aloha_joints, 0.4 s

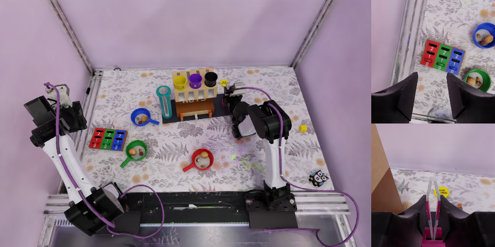R joints 18 128 49 88 9 -2, 517 -173 114, 98 14 15, 14 -99 2, 21. L joints 36 60 67 -51 19 18, 247 435 261, 75 14 -65, 19 -98 0, 46. Camera -180 15 967, 50 2 -86, 0 -100 -2
[0.631, 1.049, 1.161, -0.882, 0.330, 0.312, 0.53, 0.306, 2.236, 0.854, 1.527, 0.156, -0.038, 0.24]

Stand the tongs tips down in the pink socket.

[0.631, 1.049, 1.161, -0.882, 0.330, 0.312, 0.53, 0.306, 2.264, 0.840, 1.534, 0.156, -0.039, 0.10]
